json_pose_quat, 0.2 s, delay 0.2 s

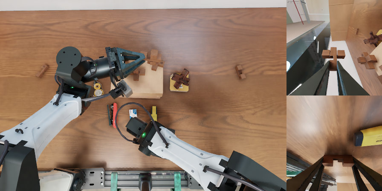R 125 -80 15, -8 -27 -96, 97 -25 -1, 61. L 368 14 261, 25 -97 0, -1 0 -100, 17. Camera 145 4 705, 25 1 -97, 0 -100 -1
{"right": {"position": [0.125, -0.080, 0.015], "rotation": [0.084, 0.782, 0.606, -0.115], "gripper": 0.061}, "left": {"position": [0.368, 0.014, 0.261], "rotation": [0.087, -0.095, 0.701, -0.701], "gripper": 0.017}}

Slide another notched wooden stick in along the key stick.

{"right": {"position": [0.125, -0.077, 0.058], "rotation": [0.060, 0.784, 0.608, -0.109], "gripper": 0.020}, "left": {"gripper": 0.000}}
